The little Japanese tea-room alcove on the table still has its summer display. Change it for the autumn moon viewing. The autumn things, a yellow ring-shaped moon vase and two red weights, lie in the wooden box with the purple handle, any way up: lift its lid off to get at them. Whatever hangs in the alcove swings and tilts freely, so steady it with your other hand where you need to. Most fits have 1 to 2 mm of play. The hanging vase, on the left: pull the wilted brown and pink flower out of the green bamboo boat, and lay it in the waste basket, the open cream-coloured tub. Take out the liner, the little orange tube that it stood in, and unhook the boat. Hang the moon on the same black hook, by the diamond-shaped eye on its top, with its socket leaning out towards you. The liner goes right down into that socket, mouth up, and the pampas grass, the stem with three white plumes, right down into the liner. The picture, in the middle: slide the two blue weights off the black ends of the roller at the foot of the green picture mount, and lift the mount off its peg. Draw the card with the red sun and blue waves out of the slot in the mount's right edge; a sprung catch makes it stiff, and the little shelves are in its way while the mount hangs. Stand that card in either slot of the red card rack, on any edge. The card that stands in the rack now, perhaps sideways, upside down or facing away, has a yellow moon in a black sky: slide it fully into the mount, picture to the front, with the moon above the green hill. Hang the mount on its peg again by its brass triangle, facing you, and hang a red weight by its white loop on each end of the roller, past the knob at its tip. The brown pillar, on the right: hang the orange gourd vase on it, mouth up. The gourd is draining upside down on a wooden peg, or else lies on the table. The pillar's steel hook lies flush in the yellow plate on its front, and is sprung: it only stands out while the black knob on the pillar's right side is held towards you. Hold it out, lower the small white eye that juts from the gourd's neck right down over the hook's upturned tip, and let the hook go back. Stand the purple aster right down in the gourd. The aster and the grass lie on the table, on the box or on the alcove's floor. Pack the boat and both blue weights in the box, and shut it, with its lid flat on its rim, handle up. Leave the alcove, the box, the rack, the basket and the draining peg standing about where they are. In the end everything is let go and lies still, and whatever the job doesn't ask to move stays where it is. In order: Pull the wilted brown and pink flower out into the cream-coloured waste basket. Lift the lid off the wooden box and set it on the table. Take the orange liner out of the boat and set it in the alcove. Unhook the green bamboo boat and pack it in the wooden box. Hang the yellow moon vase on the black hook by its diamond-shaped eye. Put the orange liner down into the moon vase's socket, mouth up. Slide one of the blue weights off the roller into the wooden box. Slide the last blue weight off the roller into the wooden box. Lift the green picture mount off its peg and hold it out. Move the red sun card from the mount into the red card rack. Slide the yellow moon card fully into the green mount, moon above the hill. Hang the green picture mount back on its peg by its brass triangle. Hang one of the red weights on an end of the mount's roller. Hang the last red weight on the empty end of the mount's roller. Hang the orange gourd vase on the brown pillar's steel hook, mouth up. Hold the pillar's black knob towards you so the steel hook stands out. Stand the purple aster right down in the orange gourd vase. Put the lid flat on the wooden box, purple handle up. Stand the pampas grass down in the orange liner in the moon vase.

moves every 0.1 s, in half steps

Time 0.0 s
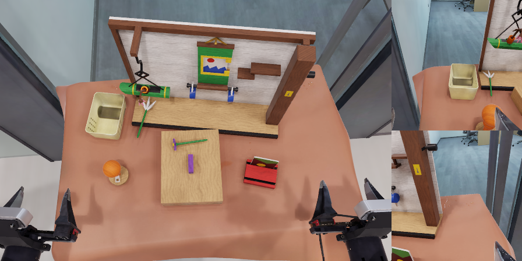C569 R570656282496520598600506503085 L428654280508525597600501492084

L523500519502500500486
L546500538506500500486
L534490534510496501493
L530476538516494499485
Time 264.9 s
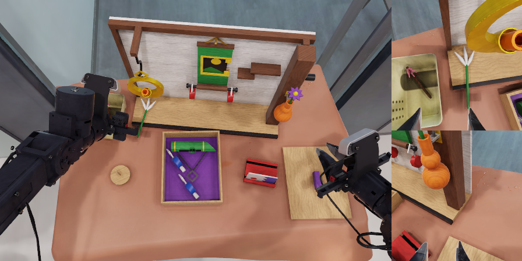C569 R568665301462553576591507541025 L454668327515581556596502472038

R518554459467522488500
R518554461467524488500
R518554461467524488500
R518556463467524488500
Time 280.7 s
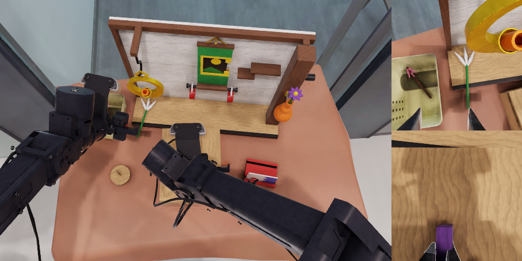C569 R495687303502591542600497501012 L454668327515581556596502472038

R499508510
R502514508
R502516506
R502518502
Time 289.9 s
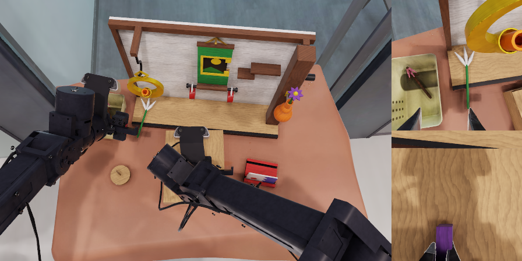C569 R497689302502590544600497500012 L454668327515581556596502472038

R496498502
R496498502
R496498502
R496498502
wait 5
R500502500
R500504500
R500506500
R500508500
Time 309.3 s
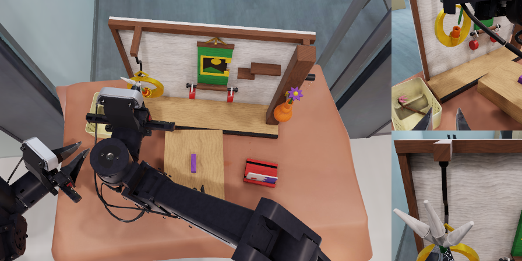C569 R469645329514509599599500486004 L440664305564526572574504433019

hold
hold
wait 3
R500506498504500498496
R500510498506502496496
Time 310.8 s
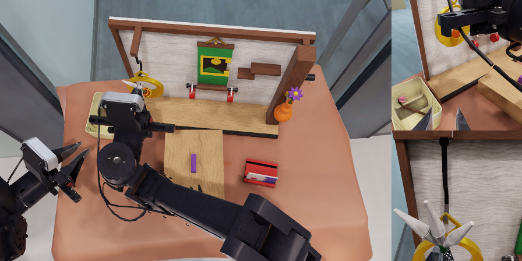C569 R469649331514506599599499486004 L440664305564526572574504433019

R502516506
R500508502
hold
hold
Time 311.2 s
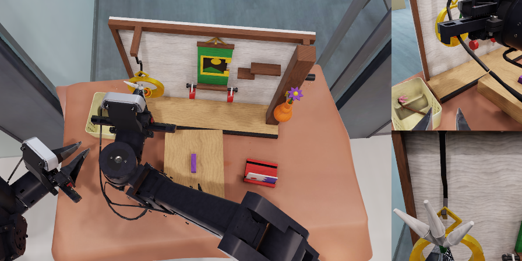C569 R470651331514506599599499486004 L440664305564526572574504433019

hold
R498508502
R500514506500496498496
R500516508
R502514508
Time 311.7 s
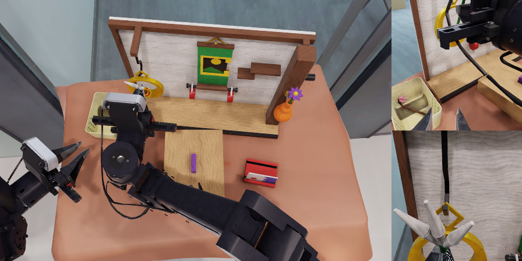C569 R469653332513506599599499487004 L440664305564526572574504433019

R502510504
R500506502
R500502502502500500515
R500502502502500500515
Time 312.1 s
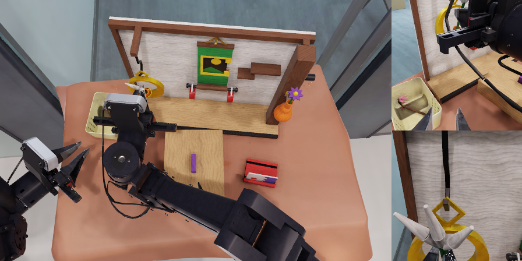C569 R469654333513505599599498487012 L440664305564526572574504433019

R502500500500500500511
hold
hold
hold
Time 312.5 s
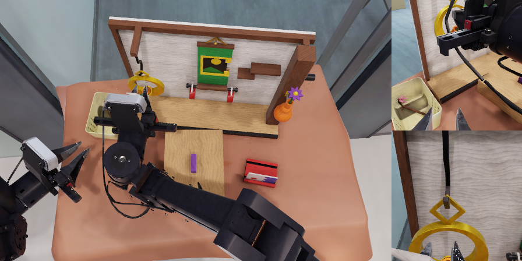C569 R469654333513505599599498487018 L440664305564526572574504433019

hold
R499498484
R496498466
R494496452
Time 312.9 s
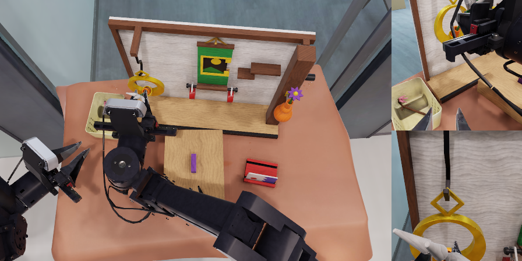C569 R469655329512506599599497488018 L440664305564526572574504433019

R495496450
R498494454
R502496460
R502496466
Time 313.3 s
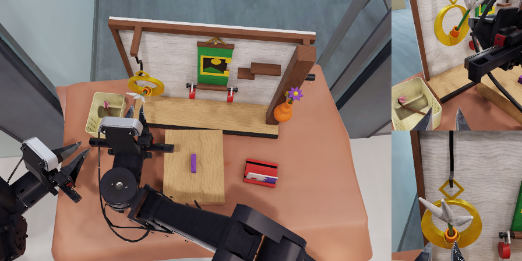C569 R468655321511505599599498489018 L440664305564526572574504433019

R501496472
R501496478
R501496482
R501496482
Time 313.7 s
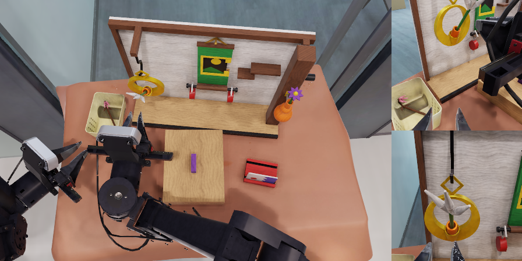C569 R468655317512505599599498488018 L440664305564526572574504433019

R501496482
R501498482
R503498484
R503498490
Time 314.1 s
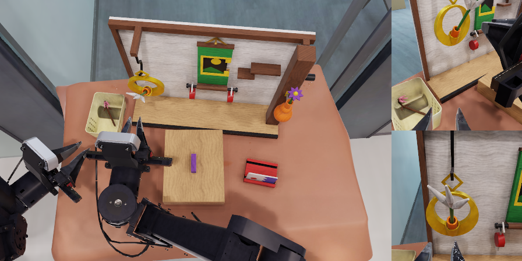C569 R467655314512505599599498488018 L440664305564526572574504433019

R502496496
R502496498
R502496498
R502496498
R502496498
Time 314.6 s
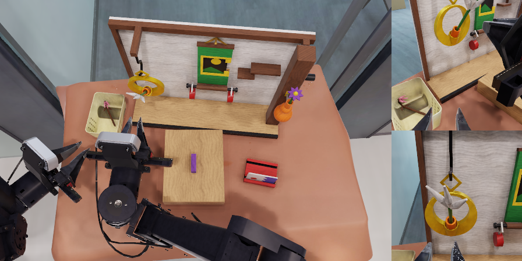C569 R468655314512505599599498488018 L440664305564526572574504433019

hold
hold
hold
hold
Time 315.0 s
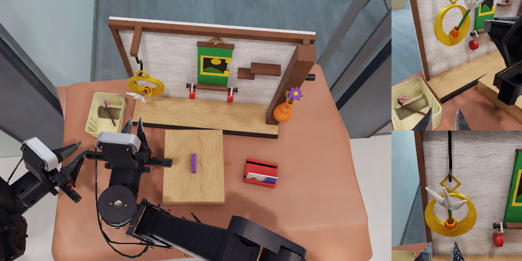C569 R468654314513505599599498487018 L440664305564526572574504433019

hold
hold
hold
hold
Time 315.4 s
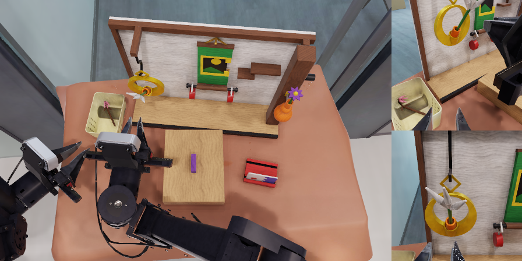C569 R468654314513505599599498487018 L440664305564526572574504433019

hold
hold
hold
hold
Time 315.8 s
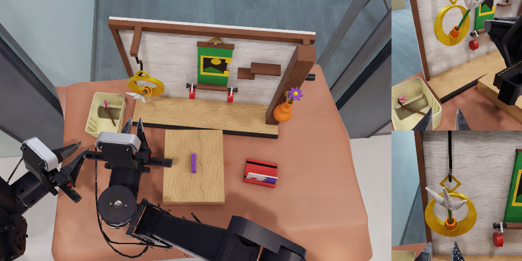C569 R468654314513505599599498487018 L440664305564526572574504433019

done
